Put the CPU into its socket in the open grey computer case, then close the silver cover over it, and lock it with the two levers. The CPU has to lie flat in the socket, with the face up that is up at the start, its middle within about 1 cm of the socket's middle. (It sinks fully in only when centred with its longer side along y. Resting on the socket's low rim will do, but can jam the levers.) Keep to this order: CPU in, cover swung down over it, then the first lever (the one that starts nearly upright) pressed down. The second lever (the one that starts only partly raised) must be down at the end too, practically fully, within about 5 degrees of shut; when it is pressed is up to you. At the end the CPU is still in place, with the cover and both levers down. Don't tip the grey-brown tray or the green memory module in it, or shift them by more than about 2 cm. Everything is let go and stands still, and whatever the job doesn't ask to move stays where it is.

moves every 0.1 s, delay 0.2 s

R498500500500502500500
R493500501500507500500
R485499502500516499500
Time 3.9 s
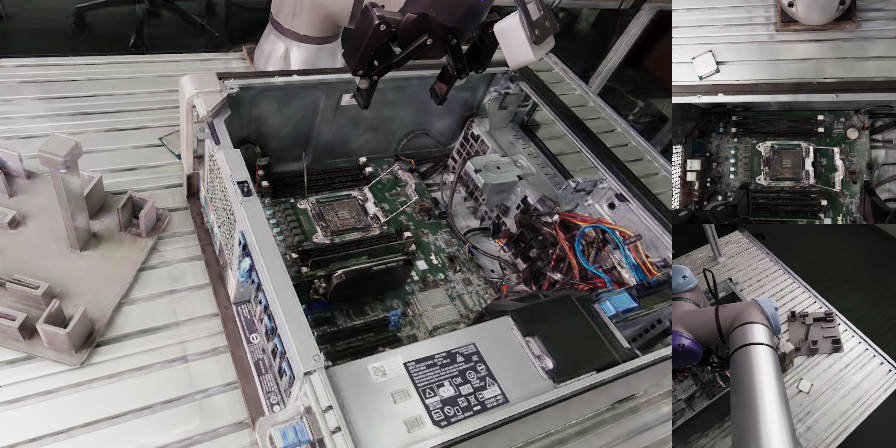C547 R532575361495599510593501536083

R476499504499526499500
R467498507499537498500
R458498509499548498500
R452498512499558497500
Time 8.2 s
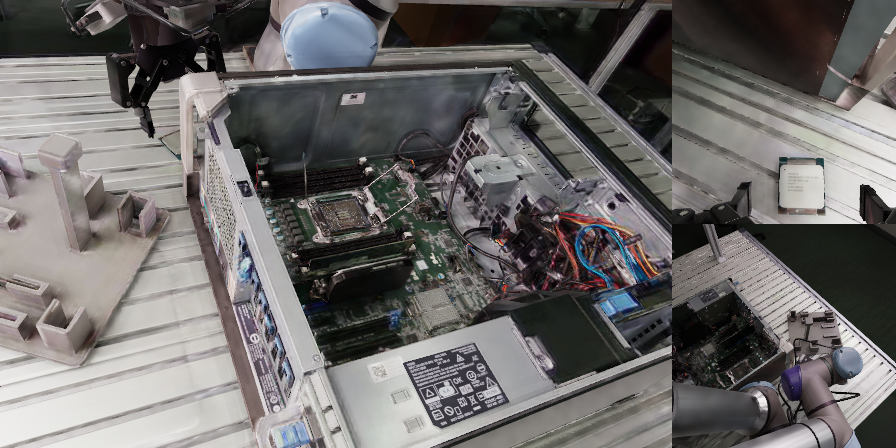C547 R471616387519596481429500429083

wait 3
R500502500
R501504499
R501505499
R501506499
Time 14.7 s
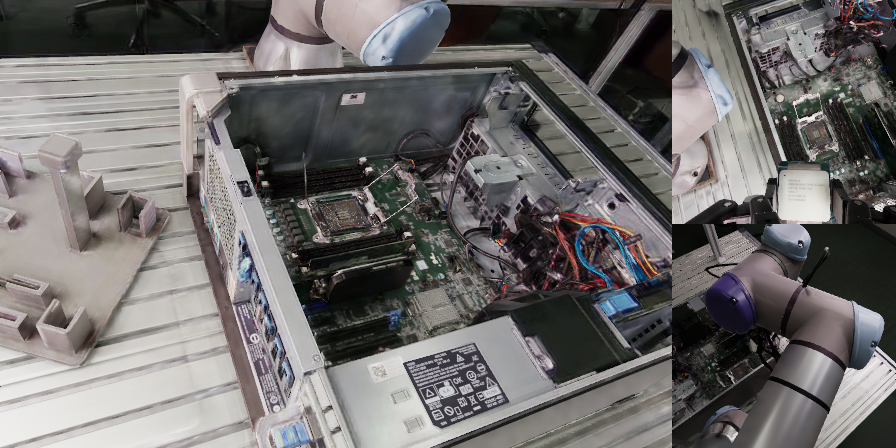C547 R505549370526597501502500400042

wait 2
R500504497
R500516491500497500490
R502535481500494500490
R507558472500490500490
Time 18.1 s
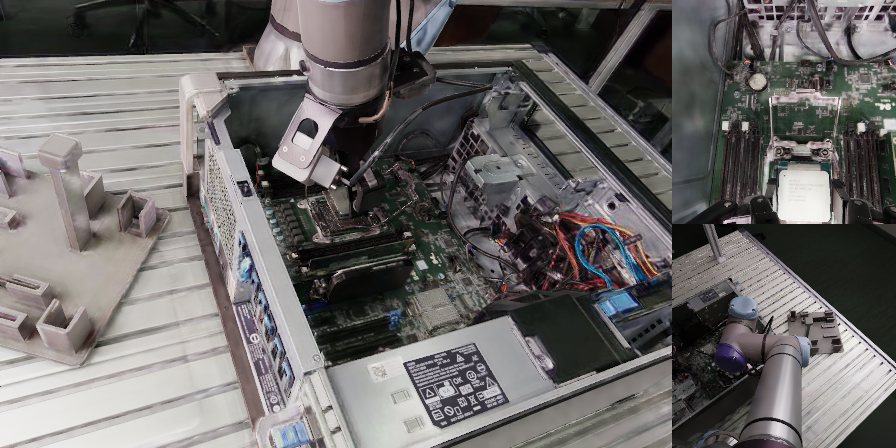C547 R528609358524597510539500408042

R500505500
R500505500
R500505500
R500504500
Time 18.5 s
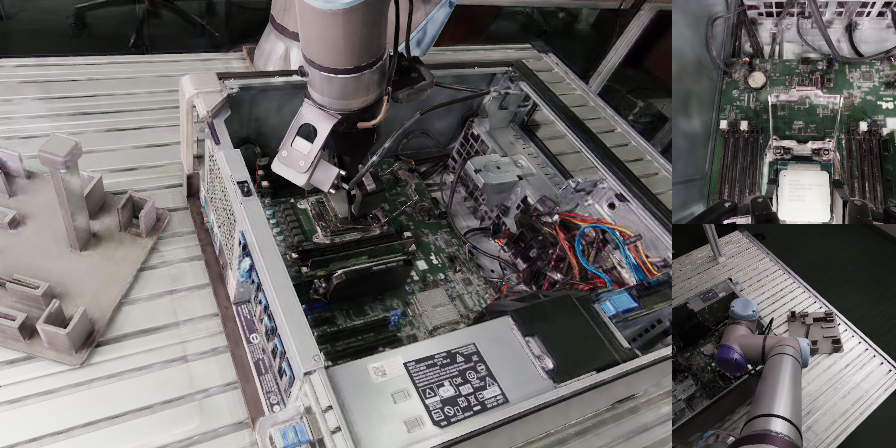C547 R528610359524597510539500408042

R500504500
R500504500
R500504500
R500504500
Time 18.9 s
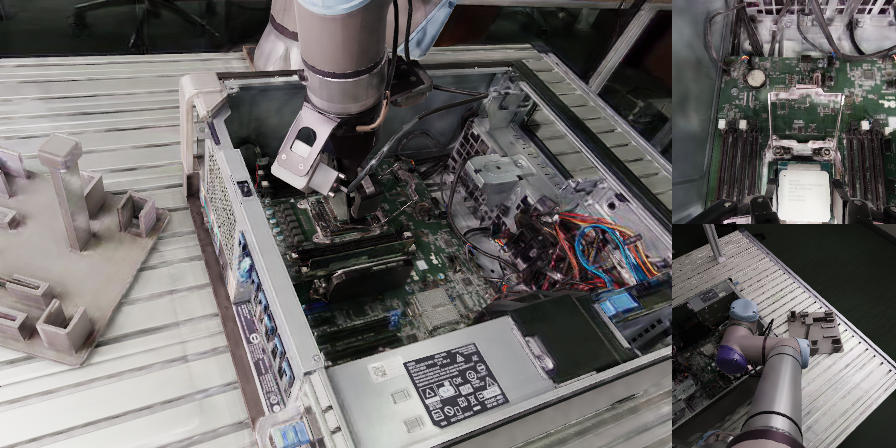C547 R528611359524597510539500408042

R500505500
R500505500
R500504500
R500503500
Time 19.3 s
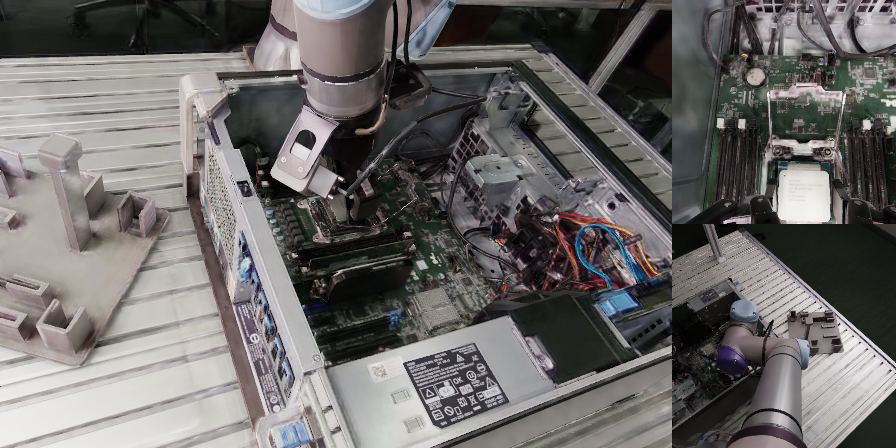C547 R528612359524597510539500408042

hold
hold
hold
hold
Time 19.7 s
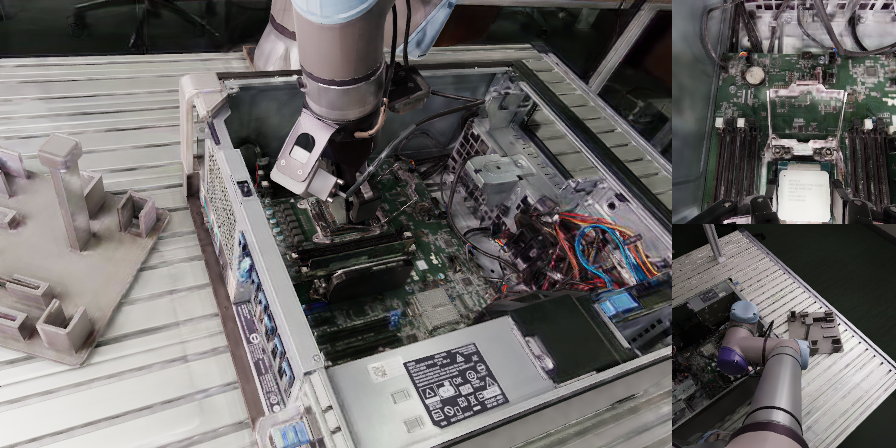C547 R528613359524597510539500408042

hold
R500500500500501500514
R500500500500501500508
R500500500500501500508
R500499500500500500508
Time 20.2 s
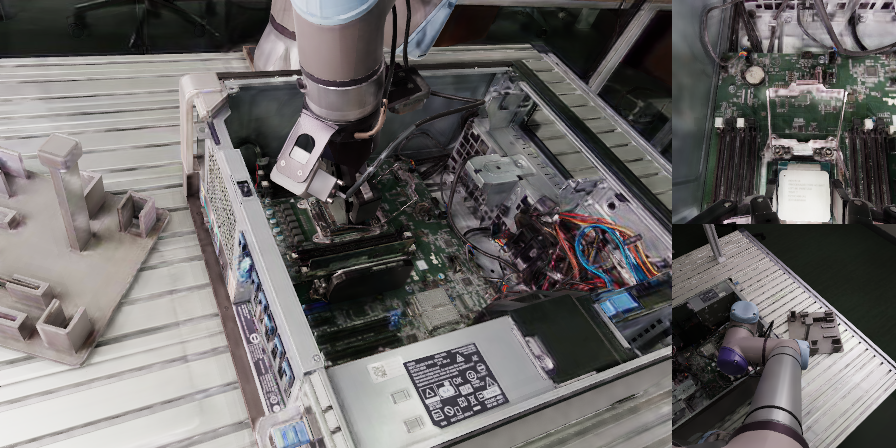C547 R528613359524597510538500408043

R500499500500500500506
R500500500
R500500500
hold
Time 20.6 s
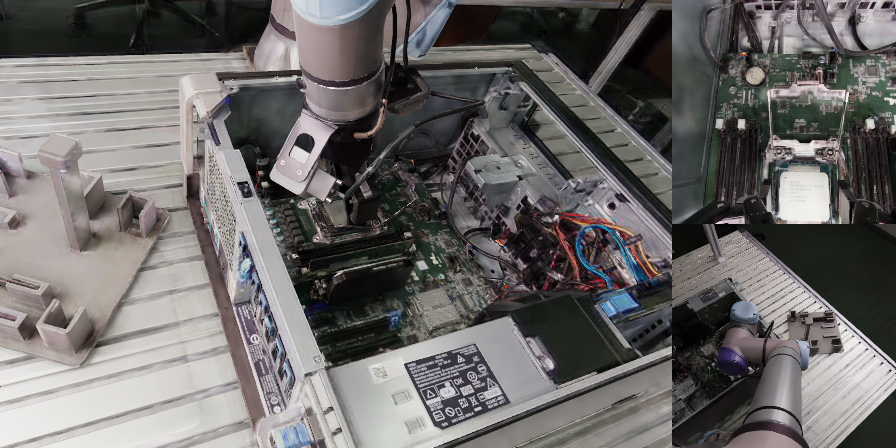C547 R528613359524596510538500408050

hold
R500492500500500500487
R500484501500500500487
R500464500500492500460
R499446499500484500460
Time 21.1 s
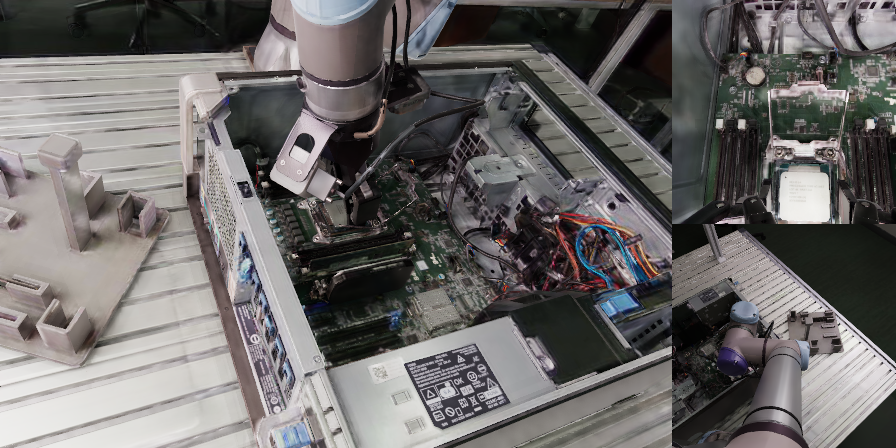C547 R528612359524596510538500408050

R503442500500476500460
R507443501500471500463
R510453502500468500472
R512464502500466500487
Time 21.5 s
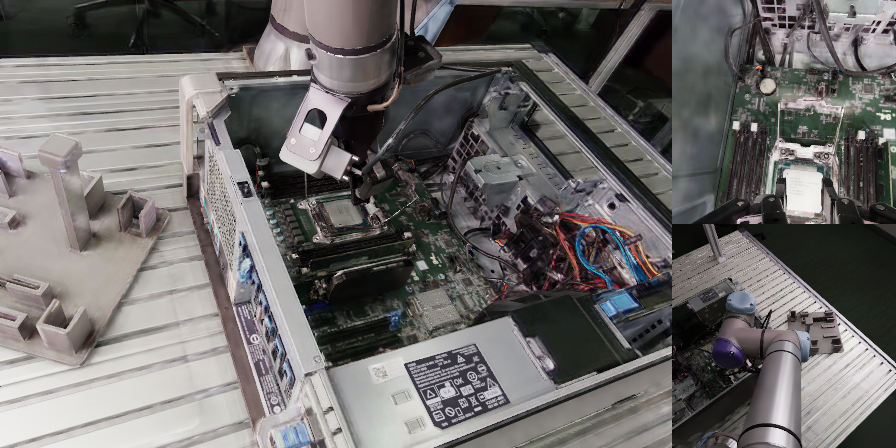C547 R528601359523596513550500413014

R513475503500466500494
R514483502500466500500
R514489502500466500500
R514493502500466500500
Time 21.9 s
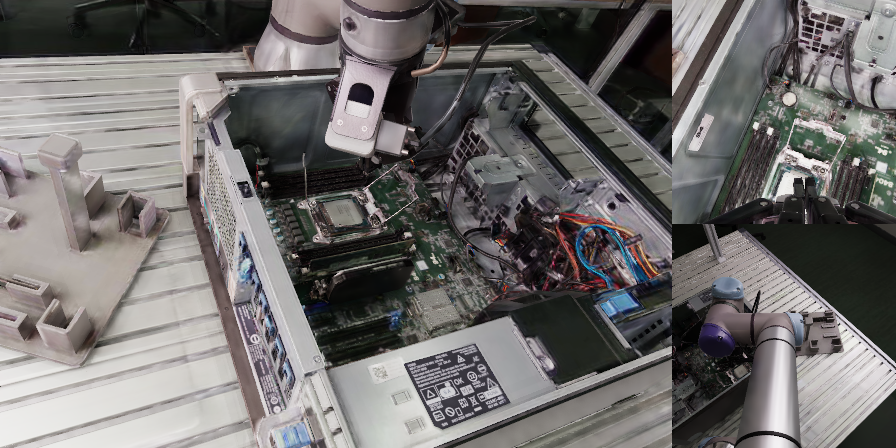C547 R531593360519596519572500430000

R514495502500465500500
R514495502500465500500
R514496502500465500500
R514496502500466500500
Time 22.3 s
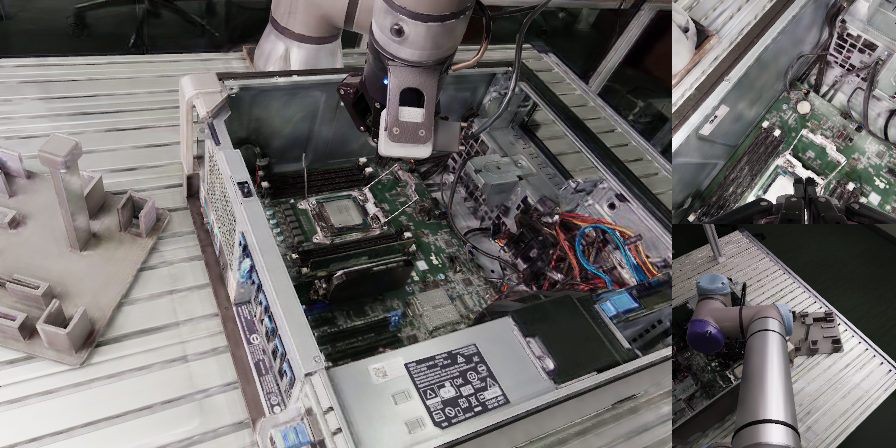C547 R534591360513596523589500454000

R511497501500474500500
R510497501500476500500
R509497501500477500500
R508497501500479500500
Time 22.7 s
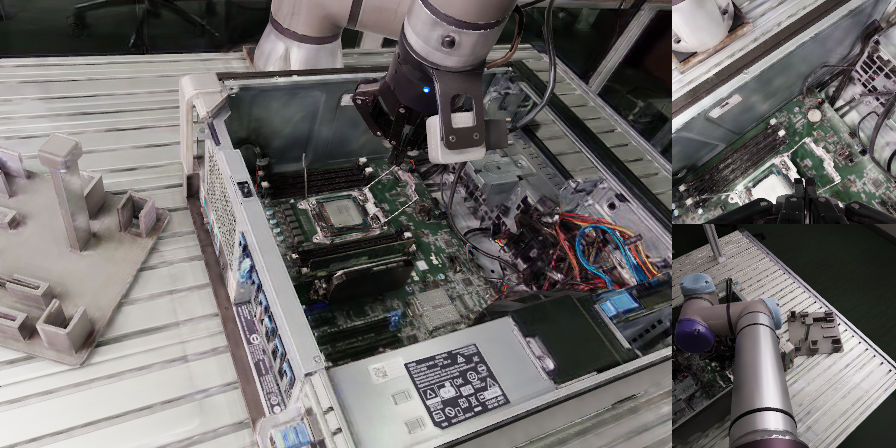C547 R538590361506596526597500478000

R508497501500479500500
R508497501500480500500
R508497501500481500500
R507498501500483500500
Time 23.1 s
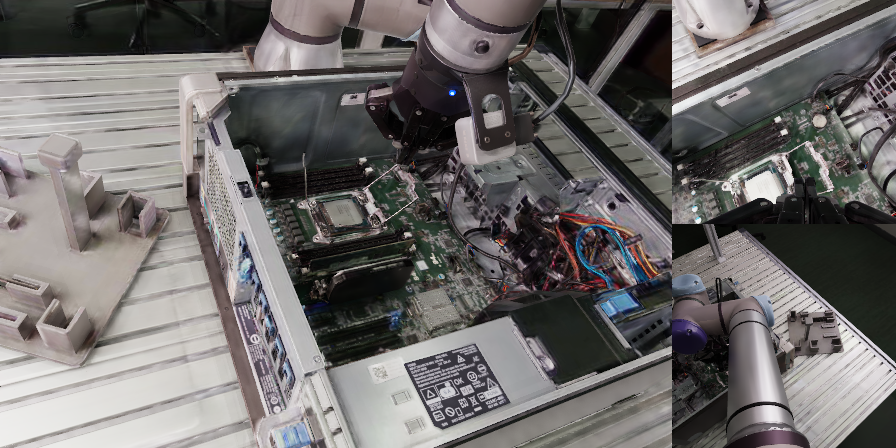C547 R540590361502596526600500495000

R507498501500484500500
R506498500500485500500
R505498500499486500500
R505498500499487500500
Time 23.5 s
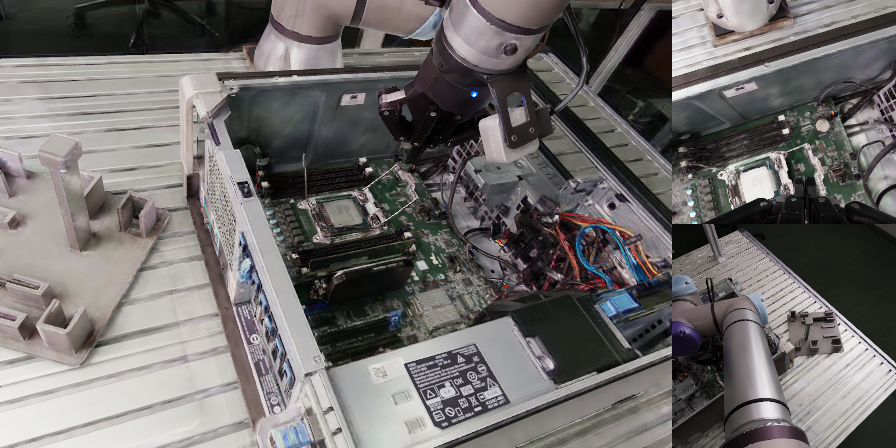C547 R541589361498596526600499509000

R504498500499489501500
R504498500500490501500
R503498500500492501500
R503499499500492500500
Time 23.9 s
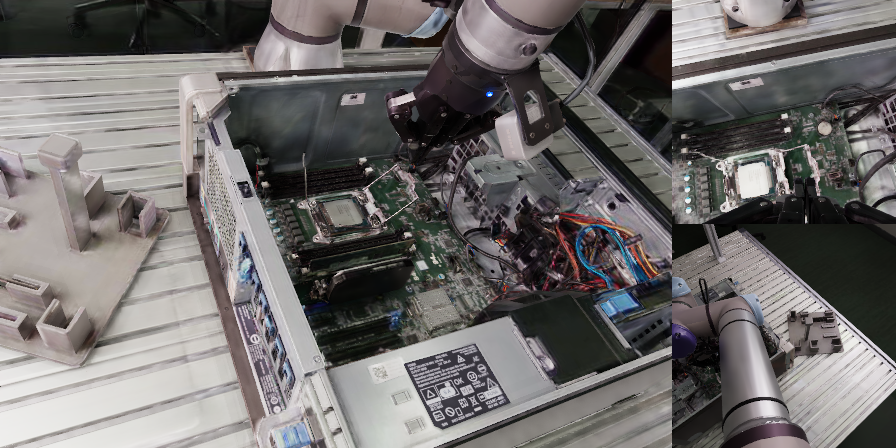C547 R543589361495597525598500519000

R503499500500492500500
R503499500500491500500
R504498500500491500500
R504498499500491500500
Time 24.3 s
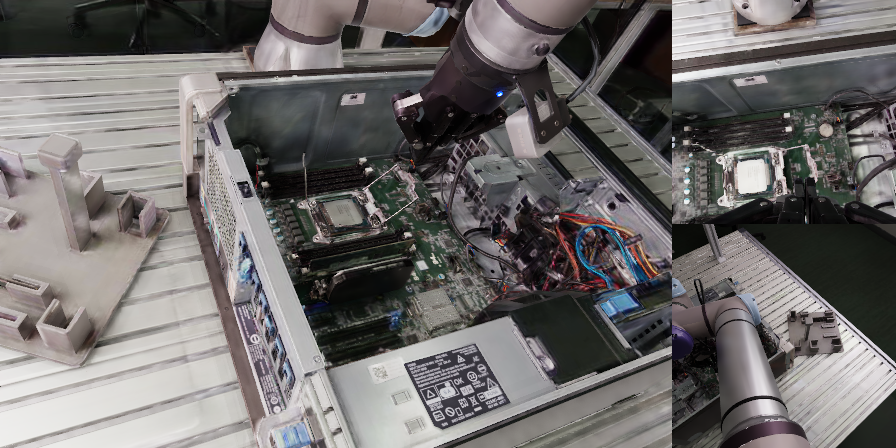C547 R543589362493597525596500526000

R504498499500491500500
R504498499500491500500
R503499500500492500500
R502499500500494500500
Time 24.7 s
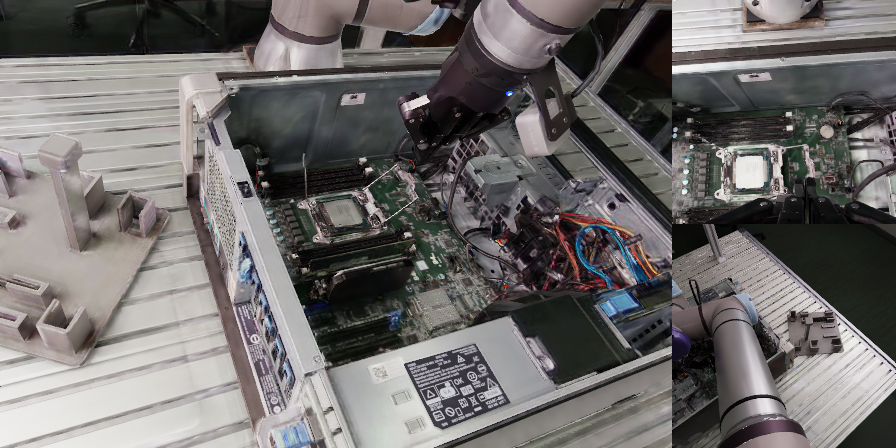C547 R544589362492597525594500533000

R501499500500496500500
hold
hold
hold
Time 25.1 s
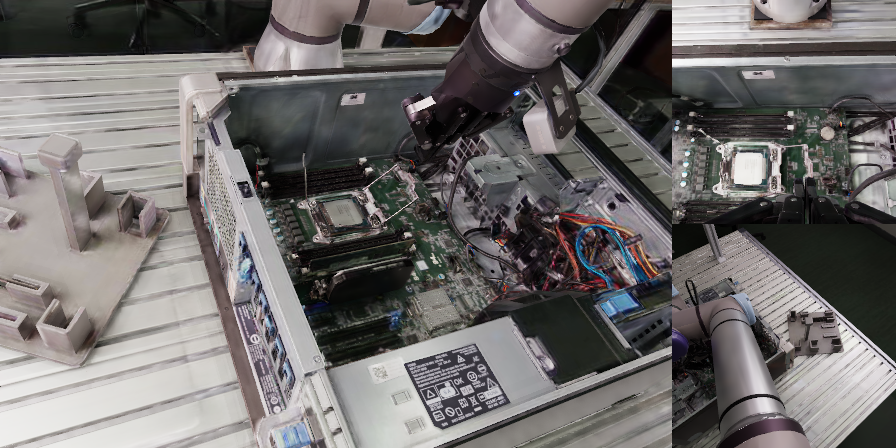C547 R545588362491597524593500537000

hold
hold
hold
hold
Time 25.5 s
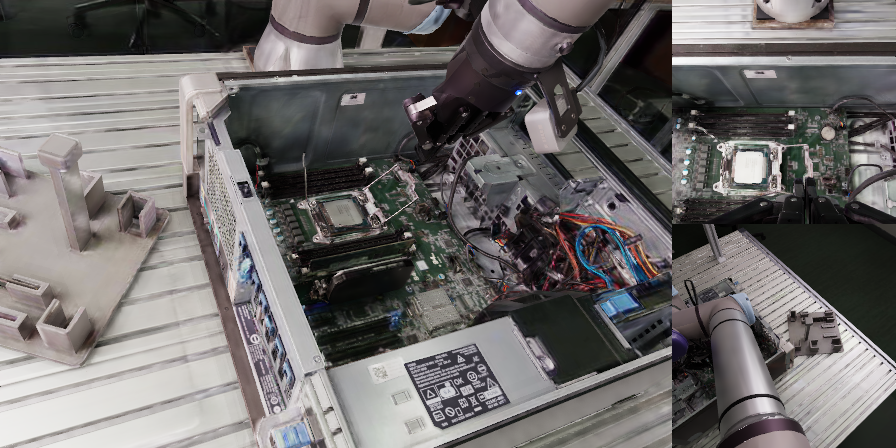C547 R545588362490597524593500538000

R503505502
R506510505
R509514507
R511517510
R512519511
R512518511500499500500
R511519511
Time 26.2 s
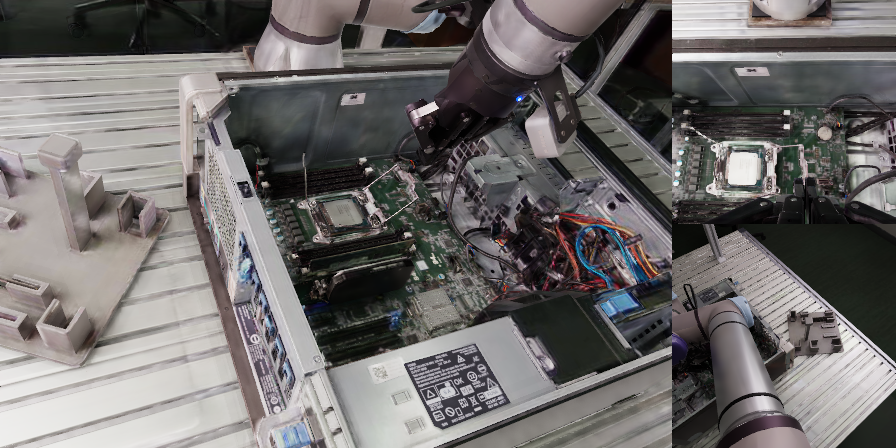C547 R547591363490597524593500538000

R510519512
R509520512
R508520512
R505521512
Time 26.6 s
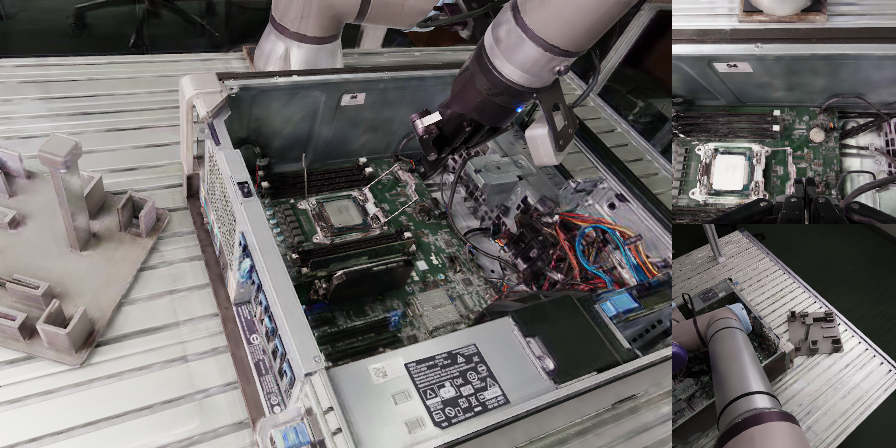C547 R550596366490597524592500538000

R503522512
R501520510
R496518506
R493516502
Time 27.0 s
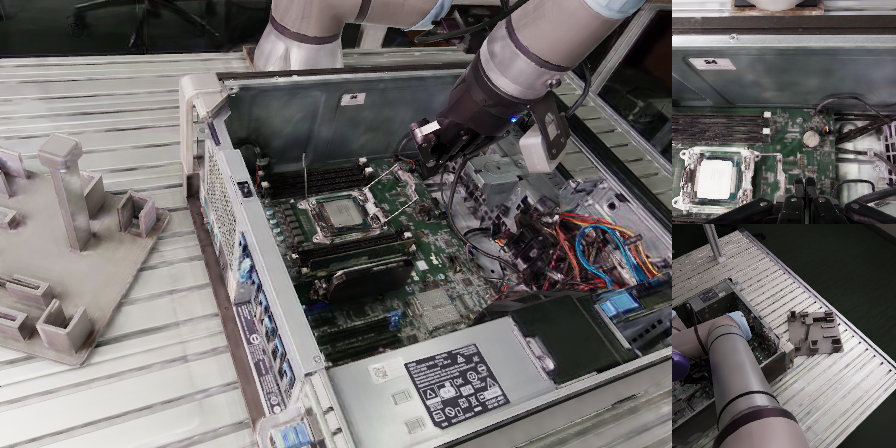C547 R550600368490597524592500539000

R488509498
R483504495
R484500495
R483496494
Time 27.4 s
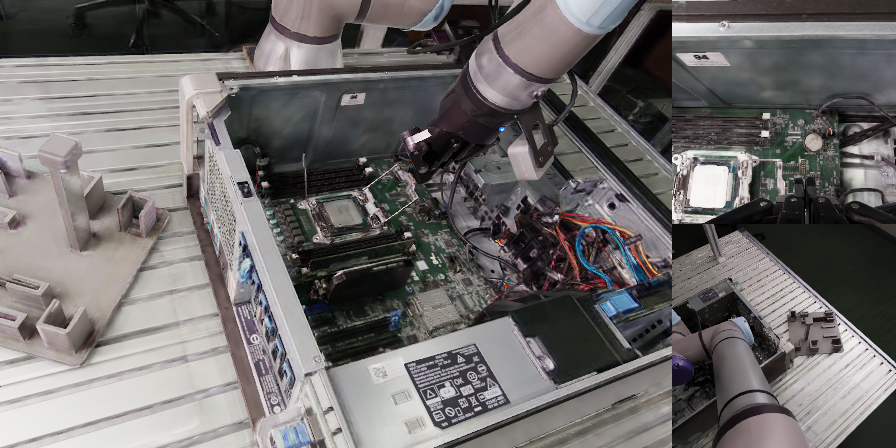C547 R549604369490597524592500538000

R482493493
R481491493
R484492494
R483492493
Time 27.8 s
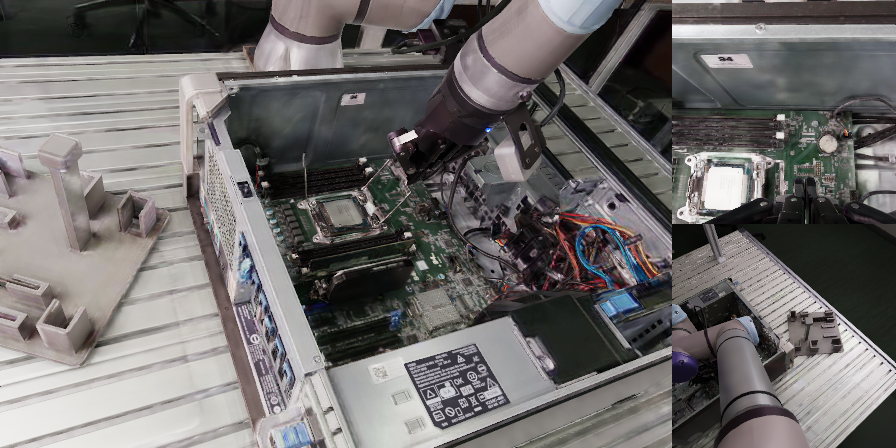C547 R545603367490597524592500538000

R483493493
R481493492
R483494493
R482496492
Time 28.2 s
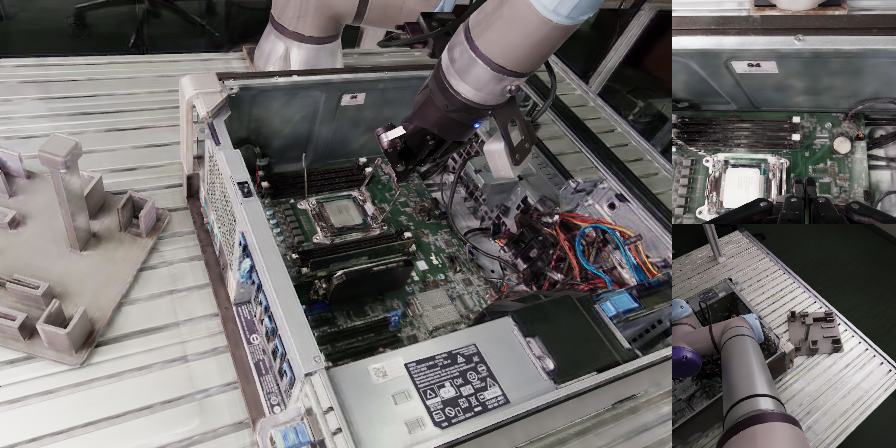C547 R540601365490597524592500538000

R481498492
R480499491
R479501491
R479503491
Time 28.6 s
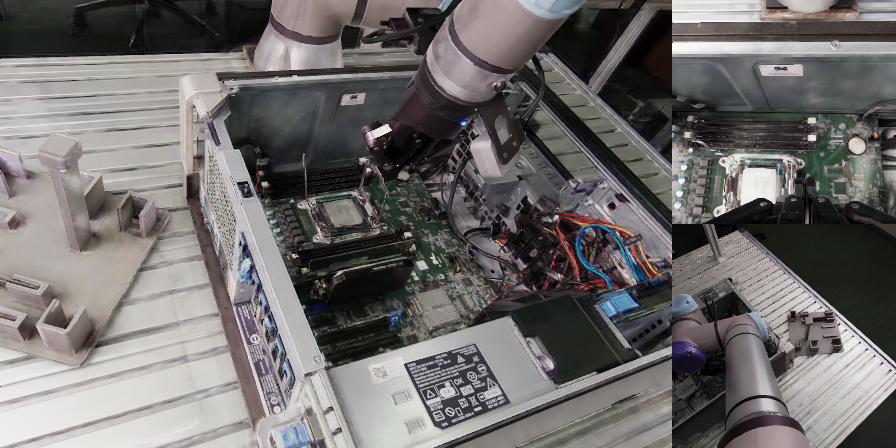C547 R536600364490596524592500538000

R480504491
R481508492
R482511493
R484512494
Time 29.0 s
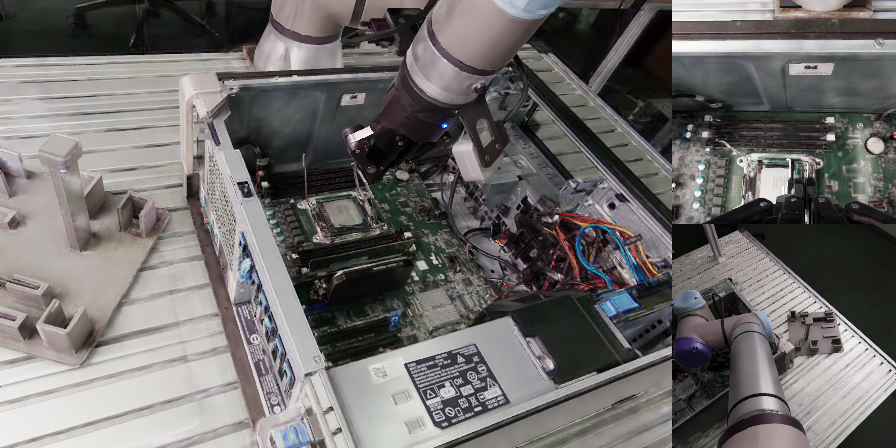C547 R531601361490597524592500538000

R484515494
R485516495
R486517495
R487518496
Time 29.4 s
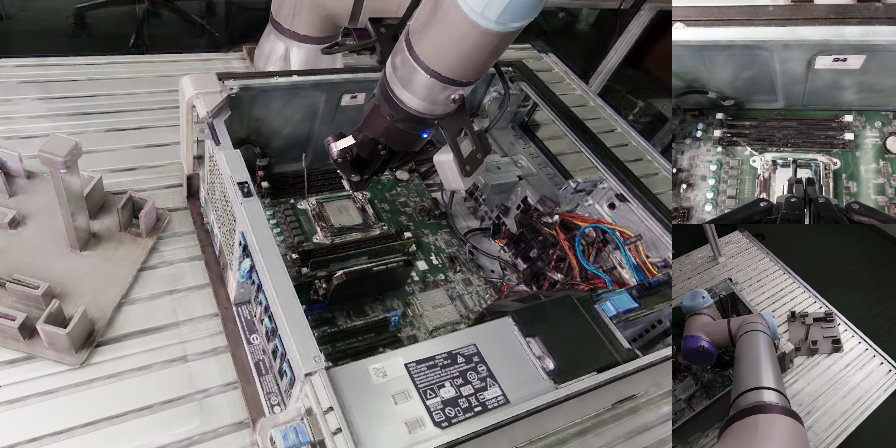C547 R527604360490597524592500538000

R488519496
R490518497
R491518497
R492518497
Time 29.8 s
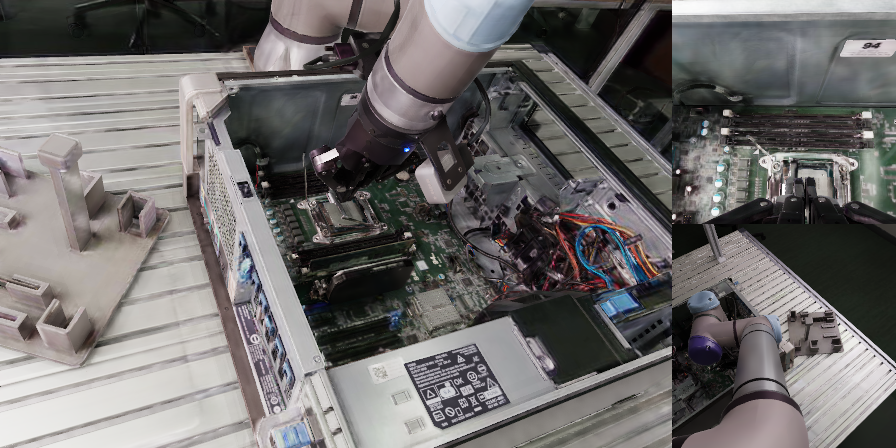C547 R524608359490597524592500538000

R494514498
R496510499
R498494495
R500479490
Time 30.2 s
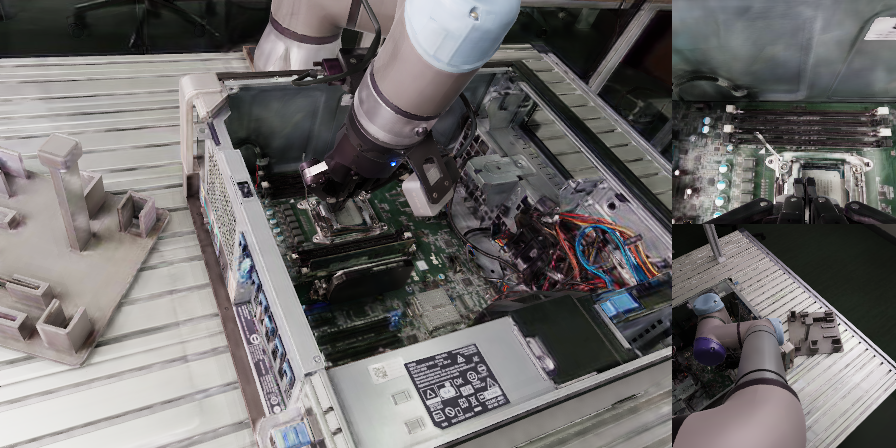C547 R523611358490597524592500538000

R501467481
R502459472
R504465470
R505474470
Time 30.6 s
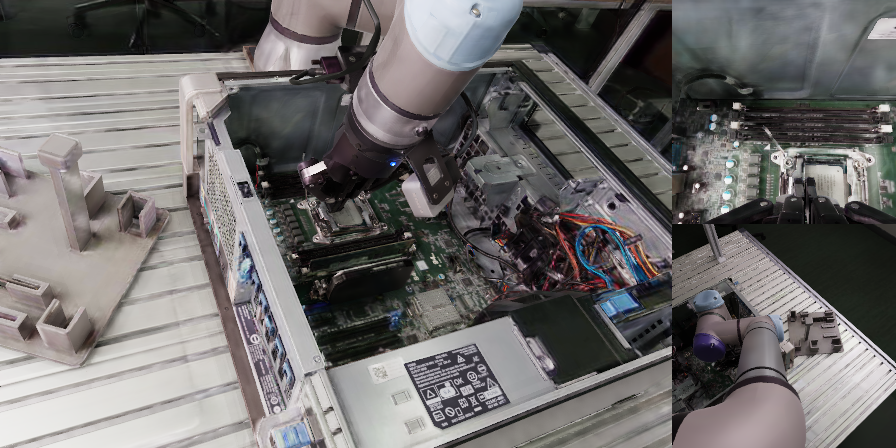C547 R522607355490596524592500538000

R505483476
R505495479
R505504482
R504506487
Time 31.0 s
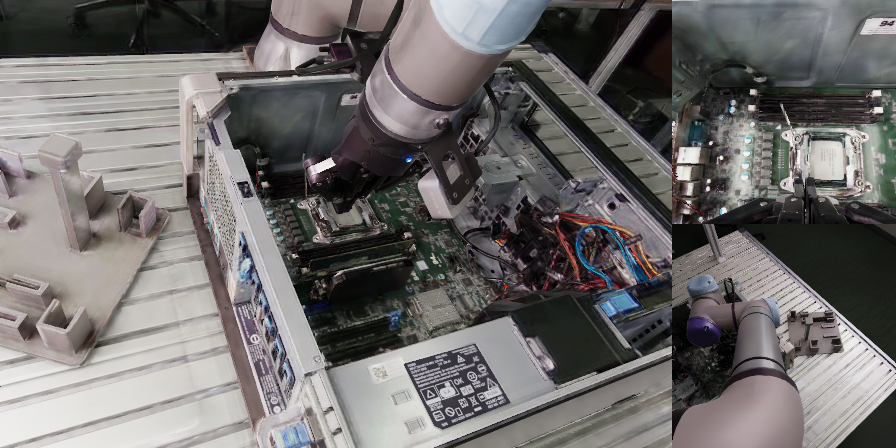C547 R523601348490597524592500538000

R502511492
R500514496
R499518499
R498516502
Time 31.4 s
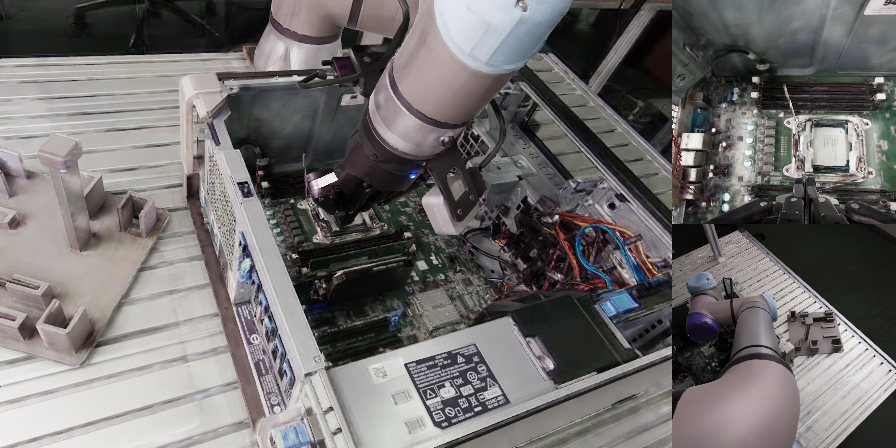C547 R524604345490597524592500538000

R498518503
R498519504
R499521504
R499517503
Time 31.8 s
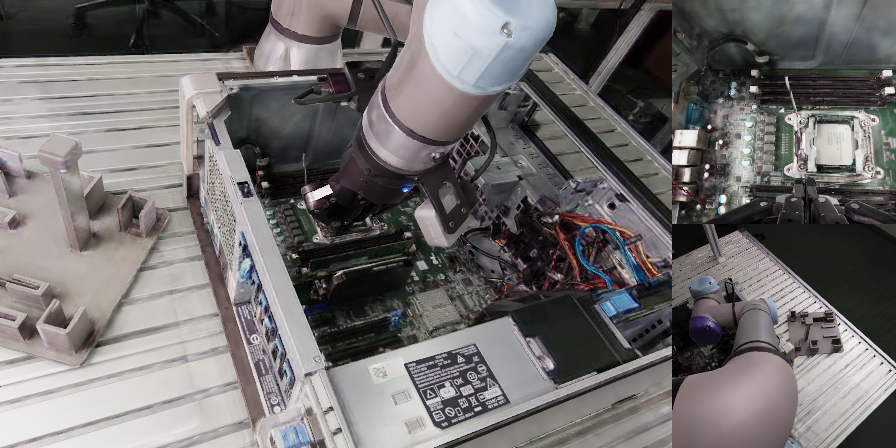C547 R523608345490597524592500538000

R499516503
R499514503
R500510502
R500507502
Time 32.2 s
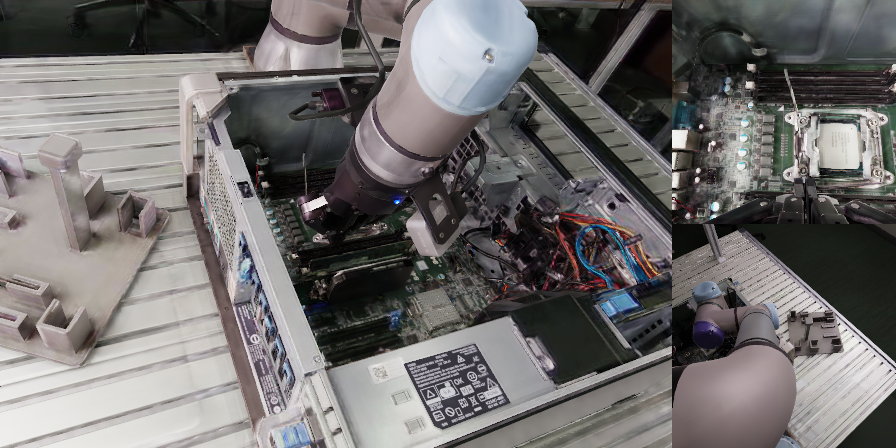C547 R523612346490597524592500538000

R491490505499499503500
R481475509498499505500
R468459515496498509500
R458447520495497511500
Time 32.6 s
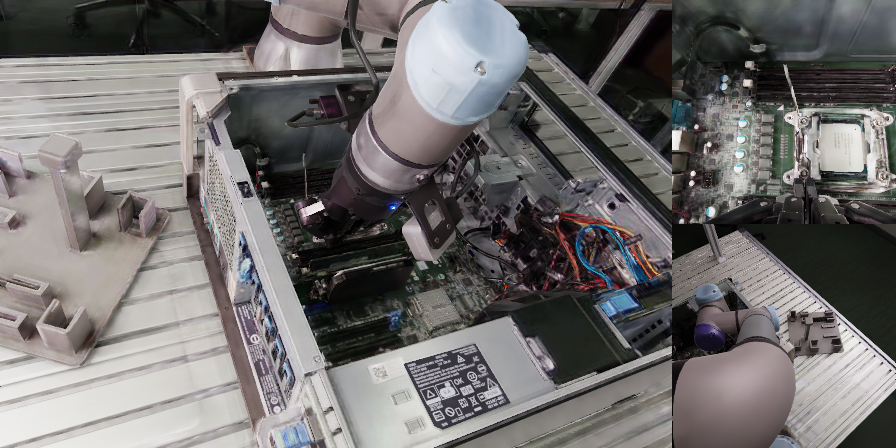C547 R522613347489597524592501539000

R462456522496497510500
R468469523497498507500
R475482523498499505500
R480492522499499503500
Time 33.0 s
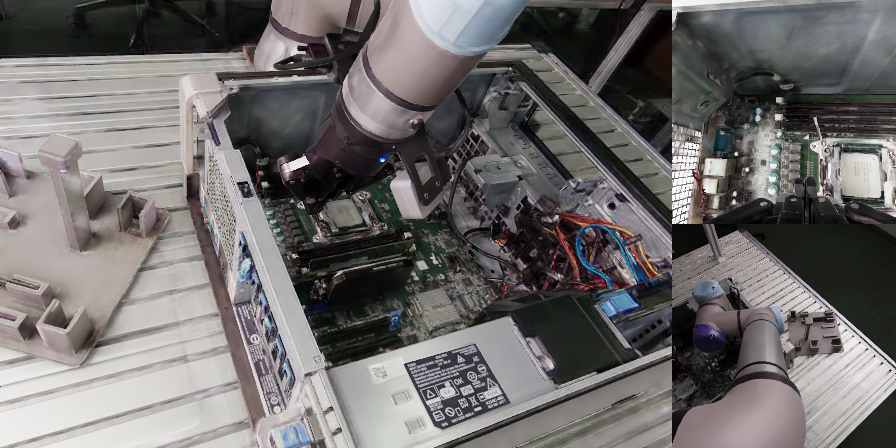C547 R512601352480596520591510541000

R483497522
R486499520
R490501520
R494501521
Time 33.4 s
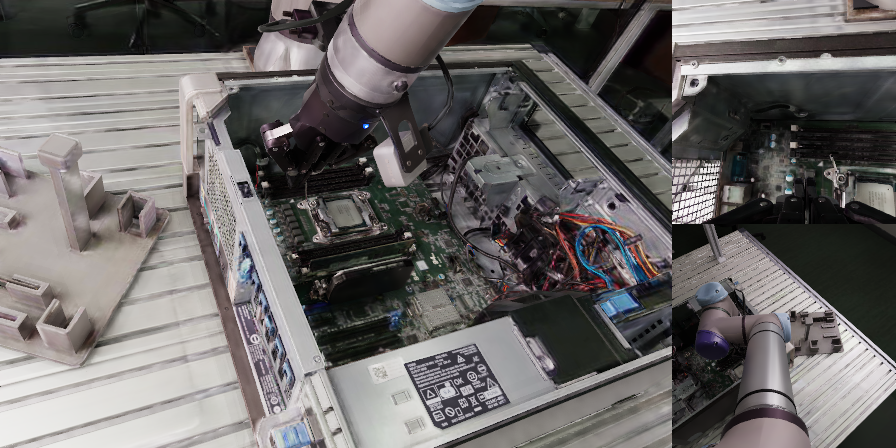C547 R508600357478596519590512541000

R497501517
R504501515
R511500512500501499500
R516500511500501498500
